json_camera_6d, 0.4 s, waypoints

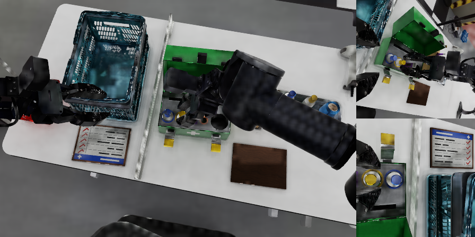R 12 -15 854, -41 26 87, 12 -94 33, 30. L -183 -31 703, 74 4 67, 25 91 -33, 45. Camera 913, 0 -33 -94
{"right": {"position": [0.012, -0.015, 0.854], "rotation": [-0.902, -0.240, -0.358, 0.118, -0.936, 0.331], "gripper": 0.030}, "left": {"position": [-0.183, -0.031, 0.703], "rotation": [0.623, -0.411, -0.665, 0.251, 0.911, -0.328], "gripper": 0.045}}

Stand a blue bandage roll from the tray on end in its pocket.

{"right": {"position": [0.083, -0.034, 0.788], "rotation": [-0.901, -0.243, -0.359, 0.122, -0.937, 0.328], "gripper": 0.031}, "left": {"position": [-0.183, -0.031, 0.703], "rotation": [0.623, -0.411, -0.666, 0.250, 0.911, -0.328], "gripper": 0.045}}
